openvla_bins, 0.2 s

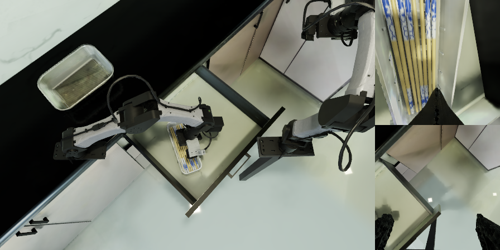R 412 -284 727, -2 -9 100, 100 -2 2, 94. L -22 79 1033, -34 45 83, -87 17 -45, 0. Camera 894, -1 -36 -93

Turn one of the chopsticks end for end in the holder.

128 128 128 128 128 128 255 129 134 143 128 128 128 0
